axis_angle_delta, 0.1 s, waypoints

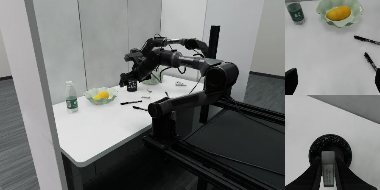R 541 -74 170, 53 25 -81, 42 -91 -1, 15. L 197 282 224, 77 -9 -63, -12 -99 0, 99. Camera -427 862 490, 64 -68 -36, -73 -69 0

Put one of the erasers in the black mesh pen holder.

right position: 0.7 0.0 1.4; rotation: 0.45 -0.88 -0.17 3.4; gripper: 0.0
left position: 0.0 0.1 0.0; rotation: -0.65 0.08 0.75 0.3; gripper: 9.9
